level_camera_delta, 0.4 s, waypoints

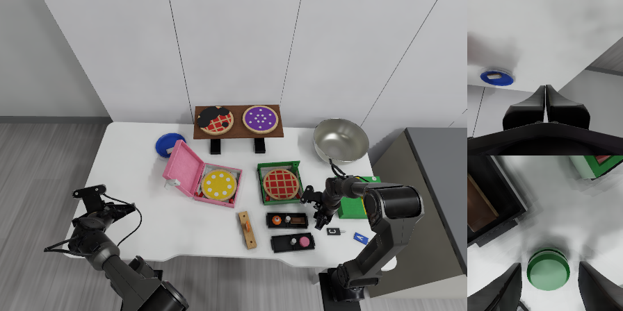R 323 963 365, 0 100 2, 52 -2 86, 46. L -367 781 321, -19 77 62, -96 0 -29, 0. Camera 982, 0 84 55, 100 0 0

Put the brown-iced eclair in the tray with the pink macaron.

R494471492496499500501 L500500500
